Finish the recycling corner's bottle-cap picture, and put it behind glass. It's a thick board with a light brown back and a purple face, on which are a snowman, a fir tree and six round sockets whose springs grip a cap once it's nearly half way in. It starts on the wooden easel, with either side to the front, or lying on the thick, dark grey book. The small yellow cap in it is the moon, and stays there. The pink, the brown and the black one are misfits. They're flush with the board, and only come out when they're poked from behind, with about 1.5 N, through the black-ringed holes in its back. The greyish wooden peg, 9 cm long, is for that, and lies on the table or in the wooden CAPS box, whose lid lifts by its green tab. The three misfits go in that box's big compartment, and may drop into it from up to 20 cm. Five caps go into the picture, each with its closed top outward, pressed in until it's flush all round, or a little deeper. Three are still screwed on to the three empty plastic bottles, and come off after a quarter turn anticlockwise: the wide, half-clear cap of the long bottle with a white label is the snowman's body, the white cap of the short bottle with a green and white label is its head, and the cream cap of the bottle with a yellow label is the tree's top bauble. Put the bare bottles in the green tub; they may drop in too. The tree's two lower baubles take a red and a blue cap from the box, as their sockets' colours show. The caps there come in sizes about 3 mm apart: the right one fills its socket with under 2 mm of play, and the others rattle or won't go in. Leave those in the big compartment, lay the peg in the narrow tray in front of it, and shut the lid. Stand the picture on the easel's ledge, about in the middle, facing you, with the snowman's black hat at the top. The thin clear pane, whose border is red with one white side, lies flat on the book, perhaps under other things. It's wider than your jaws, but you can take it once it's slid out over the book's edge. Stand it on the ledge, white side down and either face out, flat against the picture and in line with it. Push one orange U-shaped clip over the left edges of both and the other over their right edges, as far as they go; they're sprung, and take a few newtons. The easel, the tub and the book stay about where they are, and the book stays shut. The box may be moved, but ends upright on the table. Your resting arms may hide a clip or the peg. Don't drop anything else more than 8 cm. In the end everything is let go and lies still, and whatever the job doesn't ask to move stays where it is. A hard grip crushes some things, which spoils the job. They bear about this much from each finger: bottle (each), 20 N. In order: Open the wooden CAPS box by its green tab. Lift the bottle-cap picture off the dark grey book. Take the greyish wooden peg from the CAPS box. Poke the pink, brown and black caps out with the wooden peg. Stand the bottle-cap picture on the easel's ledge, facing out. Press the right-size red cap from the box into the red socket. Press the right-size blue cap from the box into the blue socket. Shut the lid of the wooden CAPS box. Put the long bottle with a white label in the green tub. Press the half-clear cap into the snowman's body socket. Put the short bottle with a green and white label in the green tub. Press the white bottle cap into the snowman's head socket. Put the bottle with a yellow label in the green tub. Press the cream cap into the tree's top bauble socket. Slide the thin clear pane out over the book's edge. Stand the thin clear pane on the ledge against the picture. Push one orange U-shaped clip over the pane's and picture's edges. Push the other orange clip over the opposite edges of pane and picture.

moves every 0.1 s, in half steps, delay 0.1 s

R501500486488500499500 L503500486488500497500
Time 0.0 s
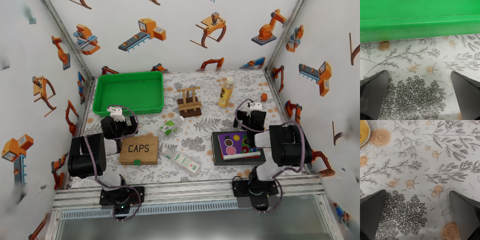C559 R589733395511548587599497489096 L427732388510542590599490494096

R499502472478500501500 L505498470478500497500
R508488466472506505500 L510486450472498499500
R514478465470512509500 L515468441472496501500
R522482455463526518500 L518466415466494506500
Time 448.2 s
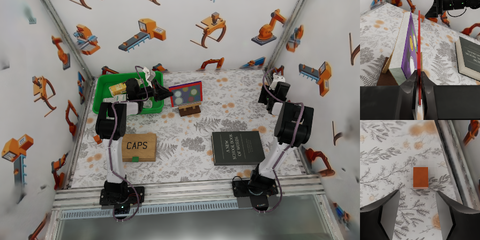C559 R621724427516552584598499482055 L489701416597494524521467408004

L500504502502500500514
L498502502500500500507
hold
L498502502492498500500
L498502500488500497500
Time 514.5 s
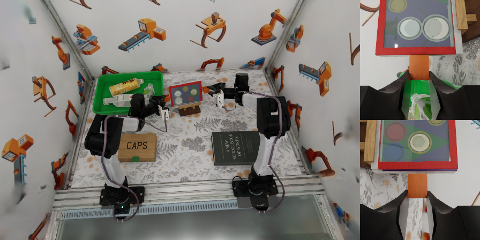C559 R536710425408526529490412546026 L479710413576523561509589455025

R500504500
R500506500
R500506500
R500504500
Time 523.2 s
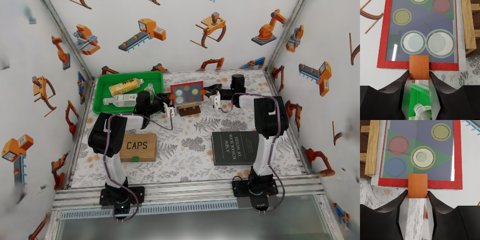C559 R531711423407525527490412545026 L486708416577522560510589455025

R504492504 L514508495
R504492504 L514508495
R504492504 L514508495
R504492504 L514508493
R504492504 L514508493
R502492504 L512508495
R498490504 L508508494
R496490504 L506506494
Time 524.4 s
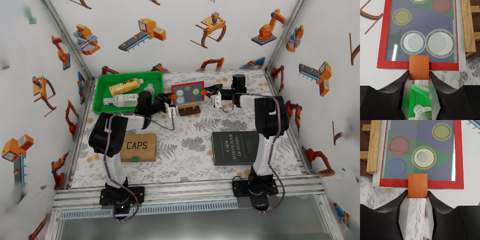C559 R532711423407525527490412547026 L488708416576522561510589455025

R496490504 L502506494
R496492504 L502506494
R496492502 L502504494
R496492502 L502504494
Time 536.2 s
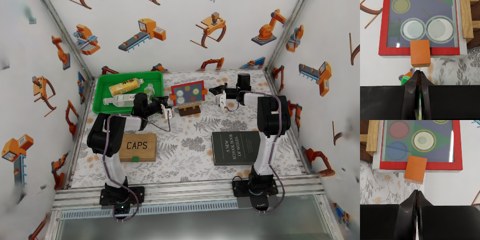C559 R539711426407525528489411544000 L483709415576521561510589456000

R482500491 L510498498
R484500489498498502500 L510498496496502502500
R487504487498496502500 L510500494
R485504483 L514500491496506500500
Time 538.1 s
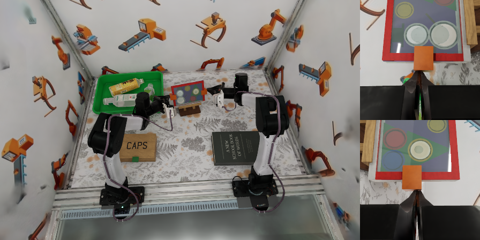C559 R536711426407524527490411545000 L485708416575521562511589457000

R538506496 L461508480494504502500
R530502495 L465510476494504502500
R522502493500494502500 L471508471496506504500
R518502495500494502500 L473504471496506504500
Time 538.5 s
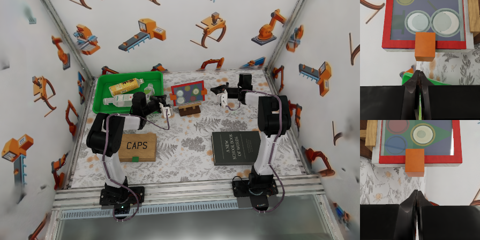C559 R541711427408526529490412546000 L480709416575521563512589456000

R520502495 L471500473498506504500
R520500495 L471498475498506504500
R520498495502496502500 L475500473498506504500
R514498493 L481502473498506504500
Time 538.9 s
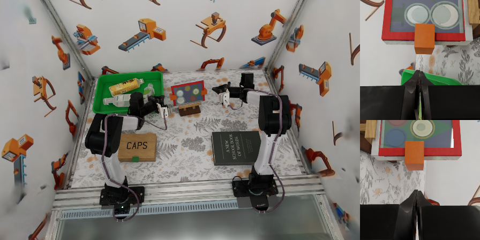C559 R544711428408526529490412545000 L477709416575521563512589456000

R508502490 L487502471498506504500
R505502488 L489500473498506504500
R505502488 L489500475498504504500
R505502488 L489500475498504504500
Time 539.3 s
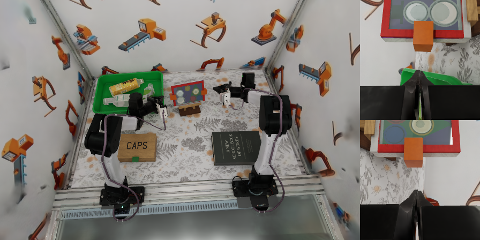C559 R545711428408525529490411545000 L476710416575521563512589455000

R505502488 L489500475498504504500
R504502490 L491498482
R502502492 L495502488
R500502494 L498508494
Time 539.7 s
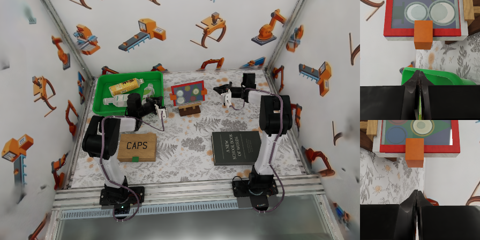C559 R545711427407525528490411544000 L475708413575522562511589456000

R498502496 L500510494
L500506498
hold
hold
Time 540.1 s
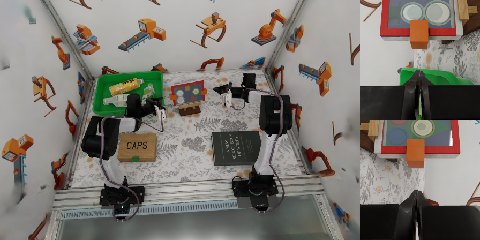C559 R545711427407524527490411544000 L475709412576523561510588454000

hold
R507490486488500499540 L494492492494500500540
R515478473480498499540 L487484481488502501540
R525442473482498499540 L479458475488502501540
R533396479494500502531 L477436471490502500531
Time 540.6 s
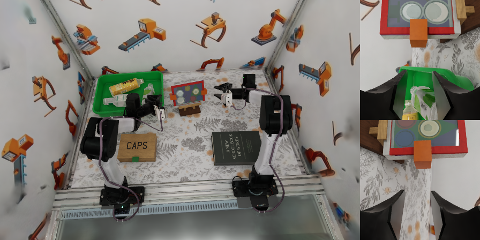C559 R546713425407527525489415552043 L474708411575526560509587452043

R532366493512500501523 L479408479500502500523
R528352501526498501508 L480388489510500498508
R516386503524498499500 L488412501510500498500
R506426496516498501500 L496446506508500498500
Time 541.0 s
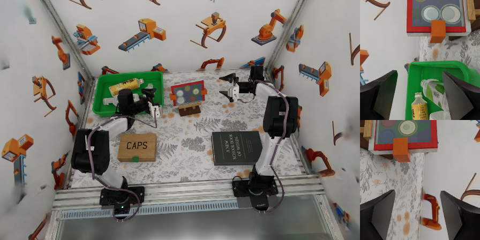C559 R552699426407526527490414549069 L470695407575524561510588453069

R498456492508498500500 L502480508
R498460494508498500500 L502492508
R498460494508498500500 L502490508
R498458496510498500500 L502488510
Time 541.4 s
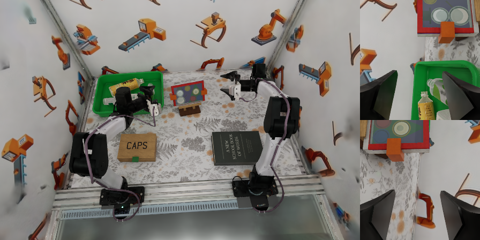C559 R552697425407526527490413548069 L469692407575523561510588454069

R498458498510500500500 L502486510
R500462500510500500500 L502488510
R500476500506500500500 L502498506
R500494502 L500506502
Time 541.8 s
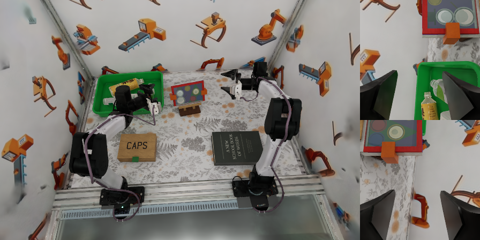C559 R552692425407525527490411545069 L469689408576522562511589455069

R500506502 L500508502
R500508502 L500508502
R500508502 L500508502
R500508502 L500506502
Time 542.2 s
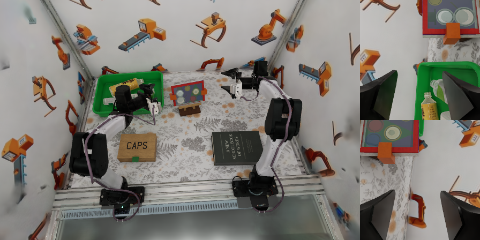C559 R552691425407524527490411544069 L469689408576522562510589455069

R500508502
R500508502
R500508502
R500508502
R500508502
R500508502
R500508502
R500508502
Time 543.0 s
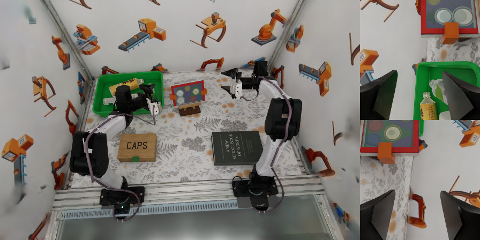C559 R552691425407524527490411544069 L469690408576523561510588455069

R500508502
R500506502
R500506502
R500506502
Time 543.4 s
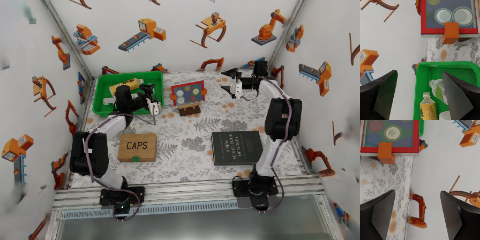C559 R552691425407524527490411544069 L469690408576523561510588455069

R502506502
R502506502
R502506502
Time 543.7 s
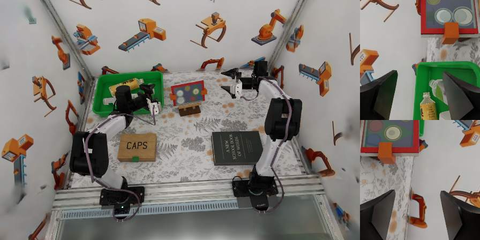C559 R552691425407524527490411545069 L469690408576523561510588455069

done
